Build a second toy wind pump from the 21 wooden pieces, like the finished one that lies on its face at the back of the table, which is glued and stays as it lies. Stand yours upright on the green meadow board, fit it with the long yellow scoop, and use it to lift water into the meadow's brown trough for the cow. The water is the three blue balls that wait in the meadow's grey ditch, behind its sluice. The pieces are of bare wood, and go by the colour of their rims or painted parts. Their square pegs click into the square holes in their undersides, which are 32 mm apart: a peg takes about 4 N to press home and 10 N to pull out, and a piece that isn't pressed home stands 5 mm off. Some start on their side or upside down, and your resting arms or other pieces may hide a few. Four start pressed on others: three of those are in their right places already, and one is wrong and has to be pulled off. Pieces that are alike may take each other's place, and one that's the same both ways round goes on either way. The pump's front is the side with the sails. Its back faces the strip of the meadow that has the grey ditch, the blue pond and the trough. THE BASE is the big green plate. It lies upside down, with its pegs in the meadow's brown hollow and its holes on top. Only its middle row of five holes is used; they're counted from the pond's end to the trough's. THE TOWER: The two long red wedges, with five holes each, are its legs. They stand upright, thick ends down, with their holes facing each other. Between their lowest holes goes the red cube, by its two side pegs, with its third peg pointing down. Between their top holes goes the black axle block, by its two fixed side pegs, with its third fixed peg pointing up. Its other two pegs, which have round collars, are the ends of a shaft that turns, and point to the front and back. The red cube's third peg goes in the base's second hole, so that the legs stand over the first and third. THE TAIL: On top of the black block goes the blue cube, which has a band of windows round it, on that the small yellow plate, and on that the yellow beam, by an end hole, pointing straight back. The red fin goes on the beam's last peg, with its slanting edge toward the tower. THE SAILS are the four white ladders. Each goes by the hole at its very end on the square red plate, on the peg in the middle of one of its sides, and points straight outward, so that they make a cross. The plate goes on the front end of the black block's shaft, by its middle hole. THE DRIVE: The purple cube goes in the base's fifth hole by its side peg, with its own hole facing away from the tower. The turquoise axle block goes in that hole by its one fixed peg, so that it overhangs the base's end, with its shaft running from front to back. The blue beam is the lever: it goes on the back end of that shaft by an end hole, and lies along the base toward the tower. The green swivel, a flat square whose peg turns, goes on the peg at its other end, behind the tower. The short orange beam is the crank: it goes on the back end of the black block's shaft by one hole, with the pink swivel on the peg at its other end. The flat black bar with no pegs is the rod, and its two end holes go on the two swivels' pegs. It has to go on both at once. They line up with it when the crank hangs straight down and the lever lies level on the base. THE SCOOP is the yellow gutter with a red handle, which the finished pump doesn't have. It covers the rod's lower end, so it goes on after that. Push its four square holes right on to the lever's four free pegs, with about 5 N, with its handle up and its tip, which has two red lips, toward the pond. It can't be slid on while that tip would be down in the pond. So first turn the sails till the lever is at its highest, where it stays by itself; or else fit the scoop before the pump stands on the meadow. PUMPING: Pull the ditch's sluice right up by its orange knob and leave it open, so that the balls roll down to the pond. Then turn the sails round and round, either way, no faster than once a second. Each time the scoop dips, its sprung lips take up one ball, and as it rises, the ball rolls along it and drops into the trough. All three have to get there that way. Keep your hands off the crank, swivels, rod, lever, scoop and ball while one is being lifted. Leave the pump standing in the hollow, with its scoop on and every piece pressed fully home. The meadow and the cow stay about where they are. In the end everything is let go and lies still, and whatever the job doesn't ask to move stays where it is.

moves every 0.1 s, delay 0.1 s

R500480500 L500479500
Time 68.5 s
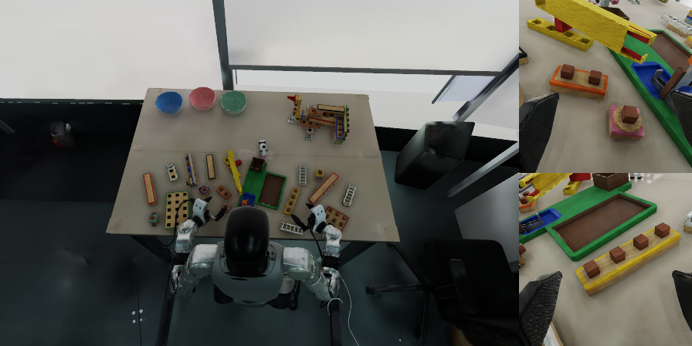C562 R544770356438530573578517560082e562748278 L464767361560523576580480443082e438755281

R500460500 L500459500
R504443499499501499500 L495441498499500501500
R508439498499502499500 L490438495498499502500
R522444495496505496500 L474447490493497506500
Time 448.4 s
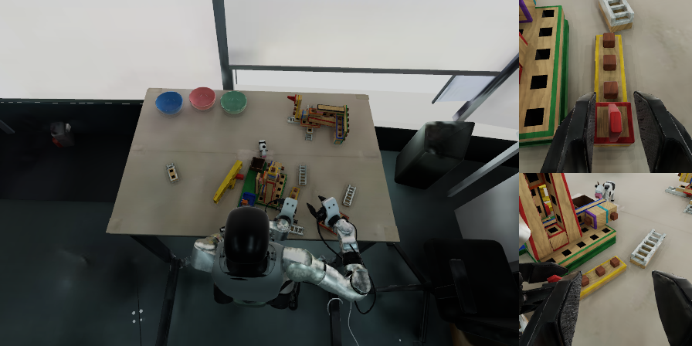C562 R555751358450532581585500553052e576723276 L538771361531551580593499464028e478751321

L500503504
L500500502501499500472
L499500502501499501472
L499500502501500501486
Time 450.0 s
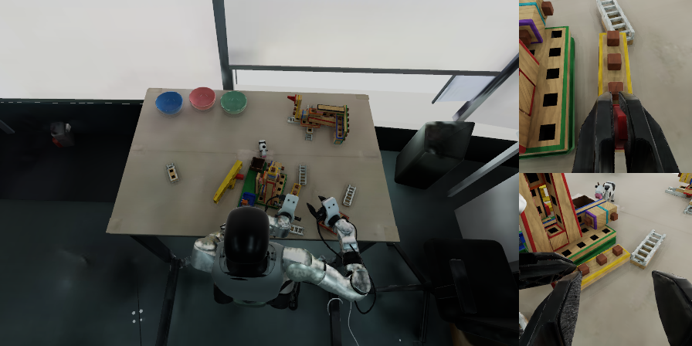C562 R555750358450531581585500553052e576723276 L538765363531550581593501464005e479749323

hold
hold
hold
hold
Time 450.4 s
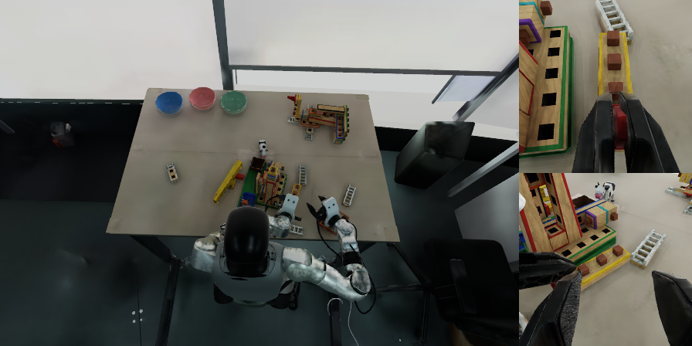C562 R555750358450531580585500553052e576722276 L538764362531550581593500464006e477749324

R493492498499494501500 L491489496501507498495
R487483495498487501500 L483479493501514496495
R483476494498483502500 L477471490502520495495
R483475493498482502500 L480468485501523493495
R484475493498482502500 L480466485502523493495
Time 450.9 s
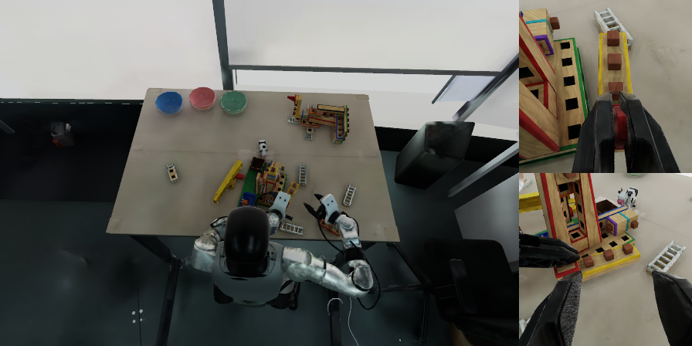C562 R549744356435533568573502568052e577718279 L530756361548546575585497448006e466749328

R484475494498482502500 L480466485502523493495
R484477494497482503500 L479468486502523493495
R484480494497483503500 L478470487501523493495
R485484493497483503500 L477473488501522493495
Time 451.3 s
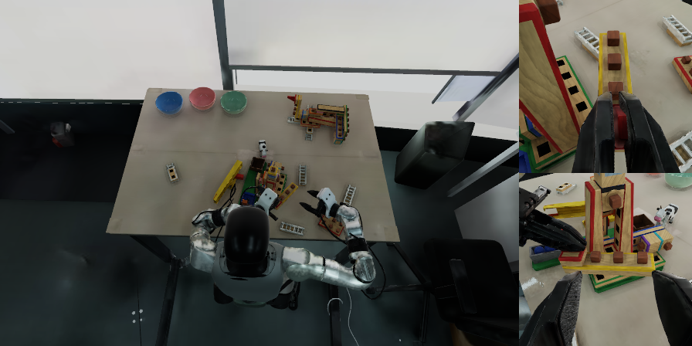C562 R542736354420533550554503584052e578713285 L522746357570541559567493426006e450744330

R485487493496483503500 L476474488501522493495
R485489493496483503500 L475476489501522492495
R485492492496483503500 L474478490502521492495
R486496492495483503500 L474480492503520492495
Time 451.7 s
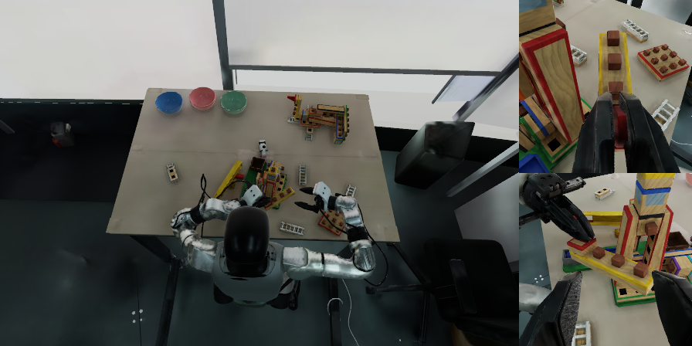C562 R535730352410533529533505594052e579710292 L513739352587535536542487410006e435738326

R486500492494483502500 L473480494504520493495
R485504492493483501500 L473482496503519493495
R486508492493485500500 L473484499503516494495
R490507494494489499500 L479488501503511495495
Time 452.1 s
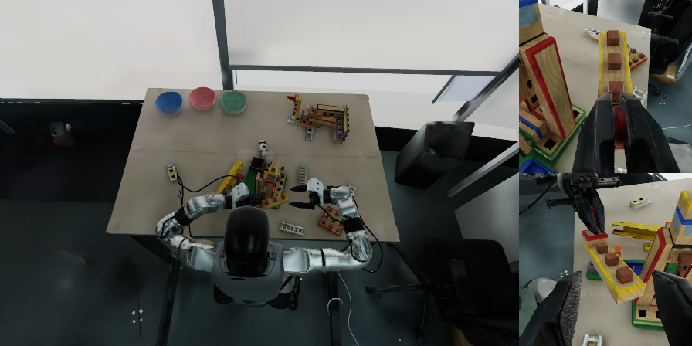C562 R528728349405530507510508599052e578713299 L505734348595527513517486402006e427734320

R490506496496494499500 L483491503503507497495
R489505498498497499500 L486493503502505497495
R489504499 L486495504501504498495
R490502500499499500500 L488495504501503498495
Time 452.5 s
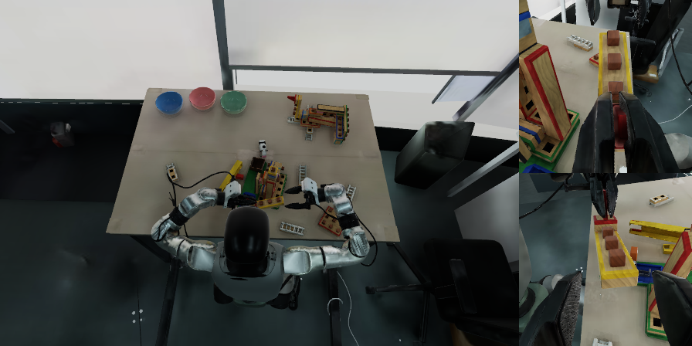C562 R525730348405531500503512599052e578716303 L501732347597522502505487401006e425733317

R491501500499499501500 L488496505501502499495
R491501500500498501500 L489497504501502499495
R492501500 L489497505501501499495
R492501500 L489497505501501499495
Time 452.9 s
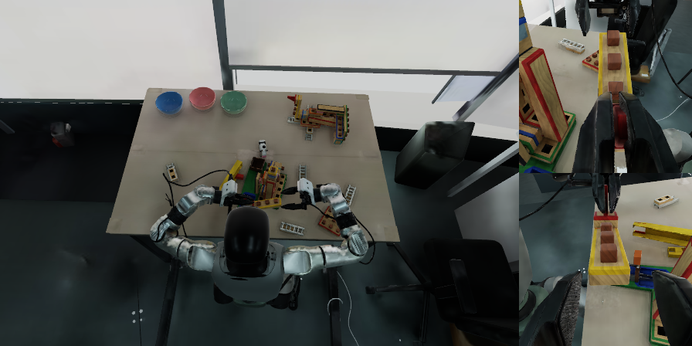C562 R522731348405530498501512599052e577717304 L499730346598520497499488401006e424732317

R494500500 L491497505
R497499501 L493498506
R499499501 L495499506
R499499501 L495500506
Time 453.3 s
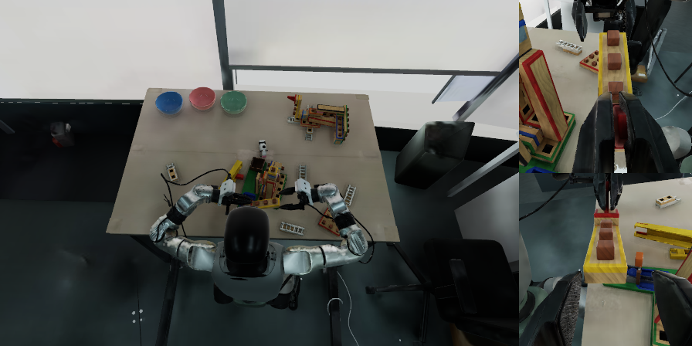C562 R520732348405531497501512599052e577717304 L498730346598520495497489401006e424732317

R499499501 L495499506
R499498501 L495499506
L496499504
L498500502
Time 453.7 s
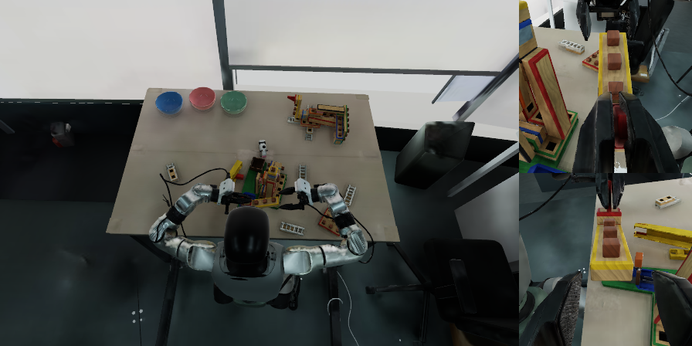C562 R520731348405531497501512599052e577717304 L497730348598520497499489401006e424732316

hold
hold
hold
R492502499
R485504498499500500500
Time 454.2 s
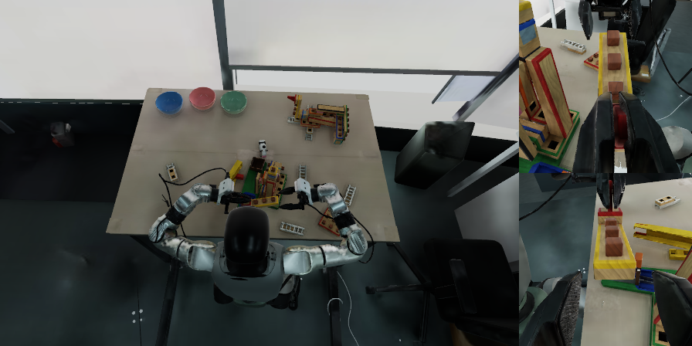C562 R520731348405530498502512599052e577718305 L497730348598520497500489401006e424732316

R482505497
R488504498
R491504498
R491504498
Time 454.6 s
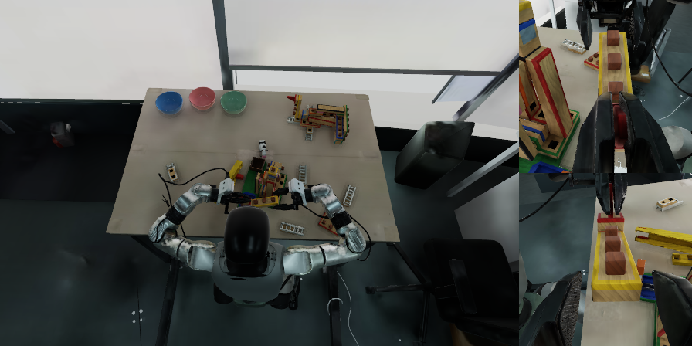C562 R515732348405531498502513599052e576719306 L497730348598520497500489401006e424732316

R490503498
R491503498
R495503499
R495503499
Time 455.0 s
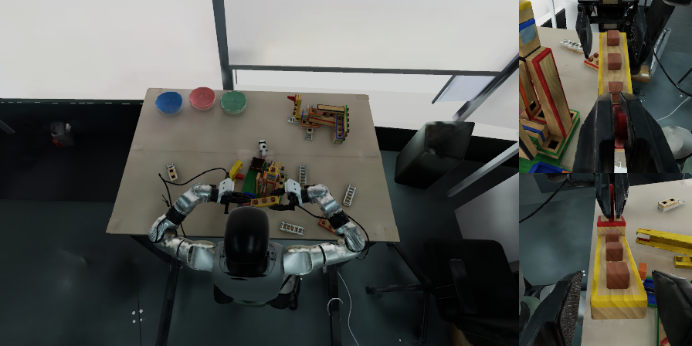C562 R512733347405530497501513599052e576720307 L497730348598520497500489401006e424732316

R494503499
R493503499
R496503499
R499502499
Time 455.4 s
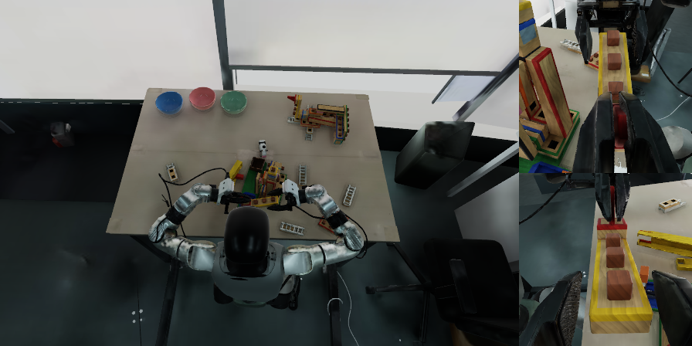C562 R510734347405530497501513599052e576721308 L497730348598520497500489401006e424732316

R500502499500499499460
R500502499500499499460
R500502500500500499461
R500502500500500500469
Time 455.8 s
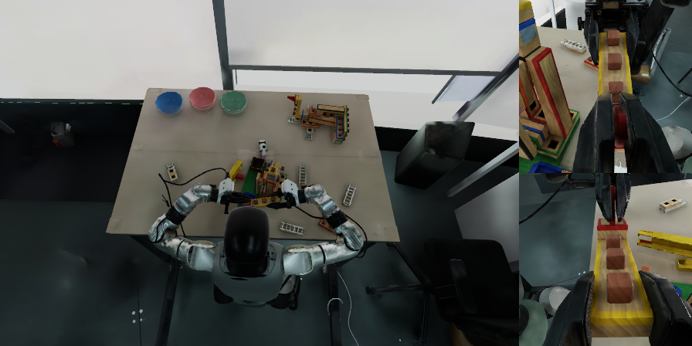C562 R510734347405530497501513599031e575721308 L497730348598520497500489401006e424732316

R500501500500500500469
R500501500500500500469
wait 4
L500499500500500500523
L500499500500501500523
L500500500500501500516
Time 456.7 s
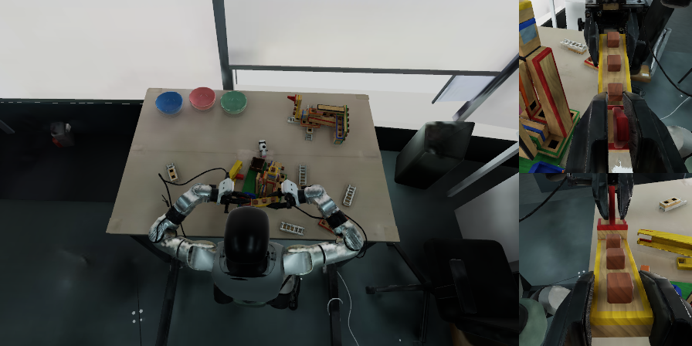C562 R510735348405531498502513599031e575721308 L497730348598520497500489401025e424732316

hold
hold
hold
hold
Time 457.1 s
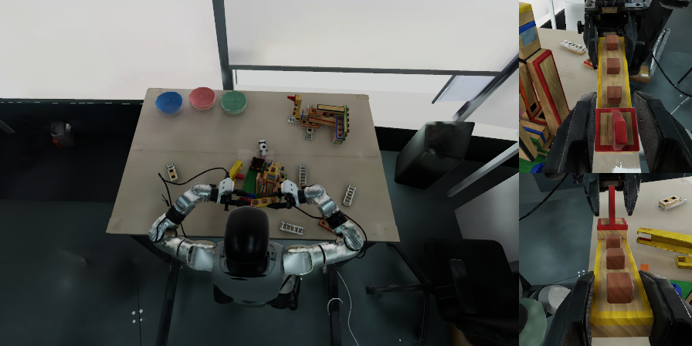C562 R510735348405531498502513599031e575721308 L497730348598520497499489401027e423731316

L489498500
L477496499499499501500
L465494503501493501500
L461493505502488501500
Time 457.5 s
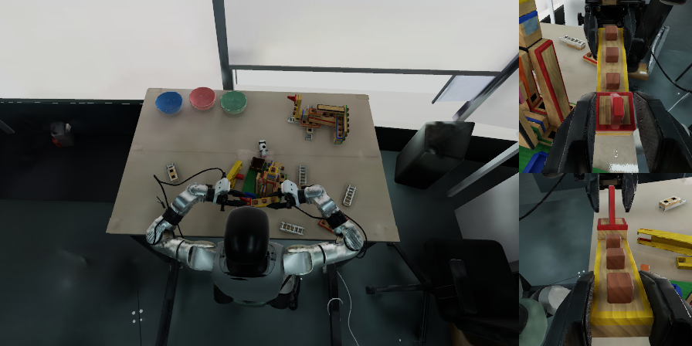C562 R510734347405531498502513599031e575721308 L490731348597523499503487401027e421729312

L471492504503490500500
L475492506504487501500
L475495508504483501500
R499487508501502503490 L472500509504480503500
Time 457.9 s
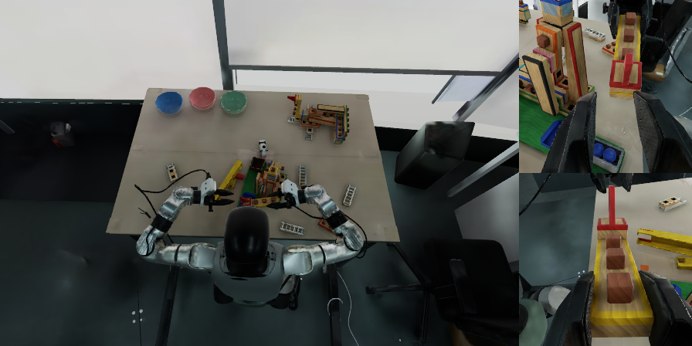C562 R510734348405531498502513599031e575721309 L479732351595525517521486403027e417726302

R499475517503505505490 L474498510506480503500
R499468523503507507490 L476500510506481503500
R499467525503508507490 L477504509505482504500
R499472522502507507490 L481506508504486504500
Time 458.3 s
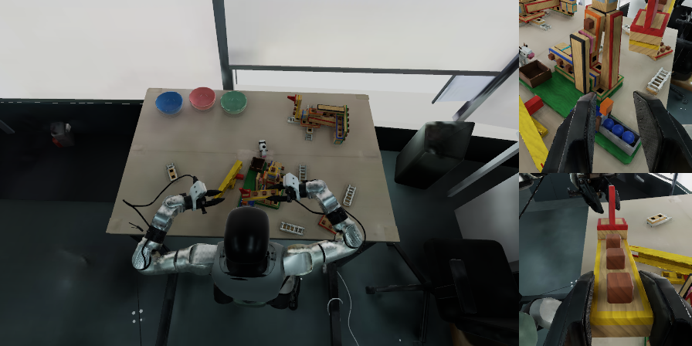C562 R509724354403524504506508599031e574720312 L470733354588526540543490410027e417727293

R500473524502508507490 L481510507503486504500
R500474528503509508490 L480515507502485504500
R500476527503508508490 L482515506501486504500
R500482528503509508490 L481516507502486504500
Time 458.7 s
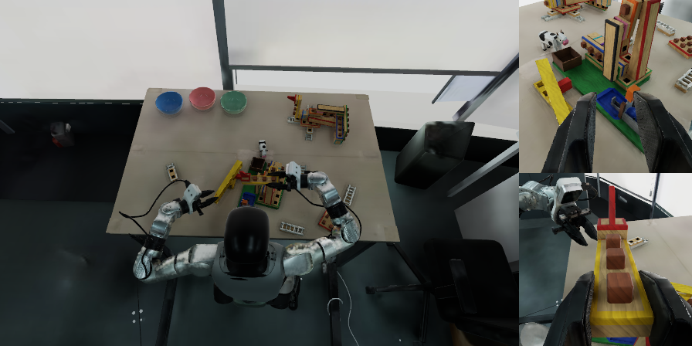C562 R509714363402514514514505599031e572720316 L463738357579528555559493419027e418731287

R500487528504509508490 L482517506502486504500
R499489526504509507490 L483517505502487504500
R500493519504506504490 L490511503501492503500
R501500512503504502490 L492510502500494503500
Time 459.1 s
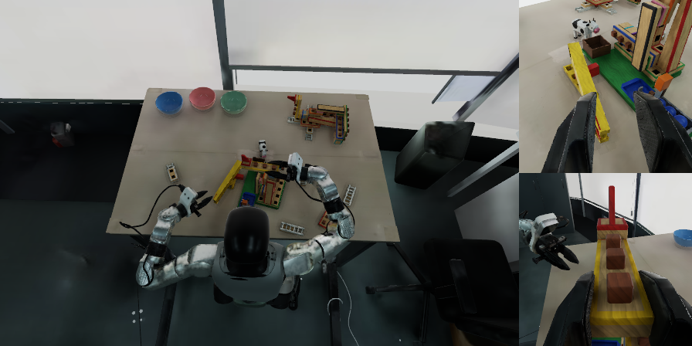C562 R509710371403504523523504597031e570722320 L457743359568529567571497430027e420734283

R501505509503503501490 L492511501500494502500
R500508507502503501490 L492511501500494502500
R500508506 L493509501500495502500
R499507505 L494509501500495502500
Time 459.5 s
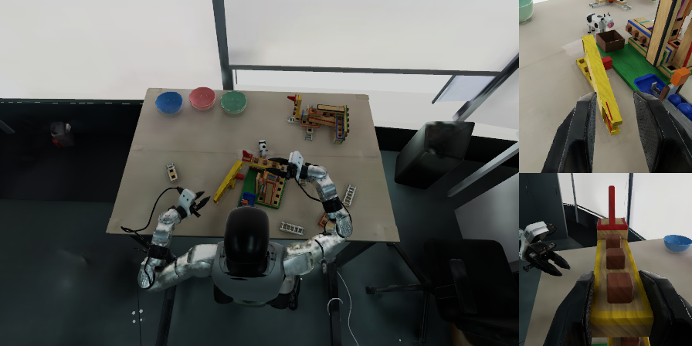C562 R509712374403501526526503597031e569723320 L455746360563529572576498435027e421736282

R499507505501501500490 L494509501499495501500
R499507505501502500490 L494509501499496501500
R500507504 L494508500499496501500
R500505503 L496506500500497501500
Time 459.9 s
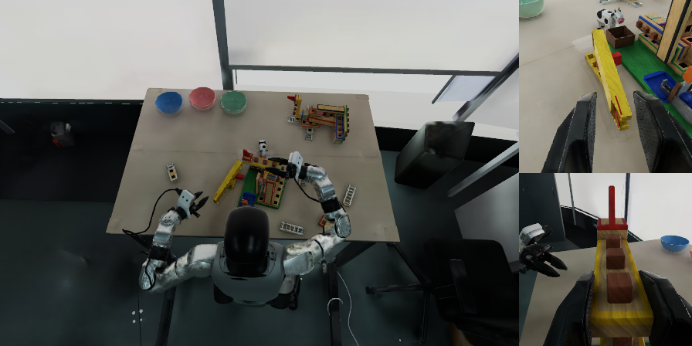C562 R509714375404500528528502596031e568725321 L452748361559530575579499439027e422737281

R499504501 L498504499
R499503500 L500503499
R499502500 L500502499
R499502500 L500502498
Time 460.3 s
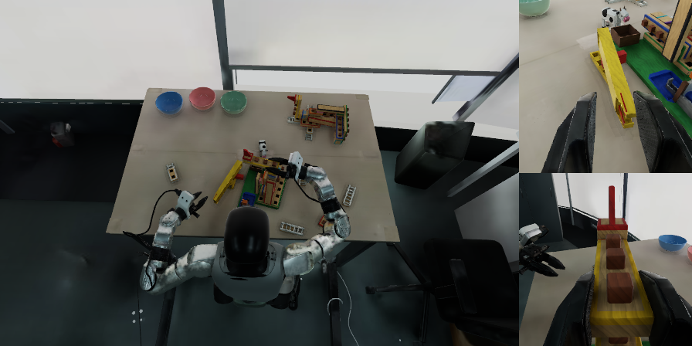C562 R509714376404500528528502596031e568725321 L452749361557529576580499440027e422737280

R499502500 L500502498
hold
hold
hold
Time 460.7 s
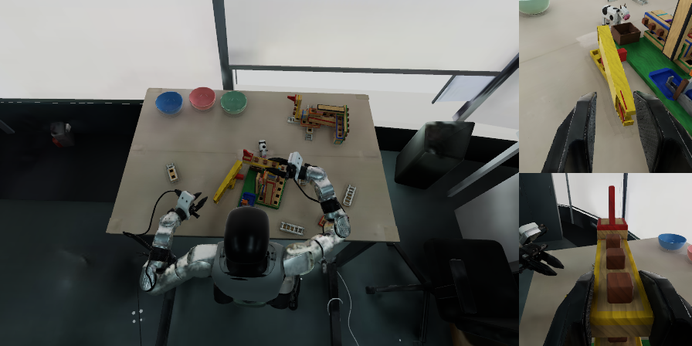C562 R509715376404501528528502596031e568725321 L452750361557530576580499440027e422737280

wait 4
R500502500501500501490
R500504500501500502490
R500505500
R501505500
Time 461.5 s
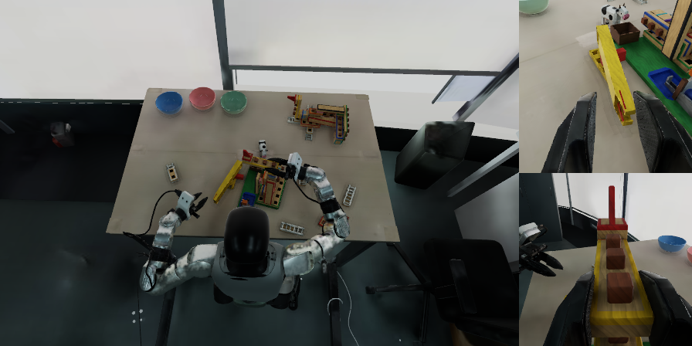C562 R509716376404499528528501596031e568726320 L452750361557530576580499440027e422737280

R501504500
R501504500
R501503500
R501504500
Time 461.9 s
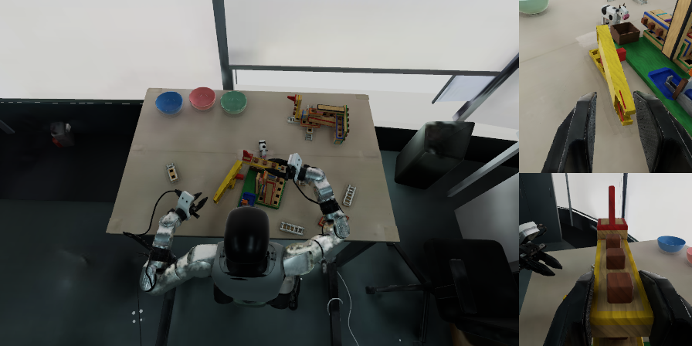C562 R509716376404499528528501596031e568727320 L452750361557530576580499440027e422737280

R501504500
R501505500
R501505501
R501506501
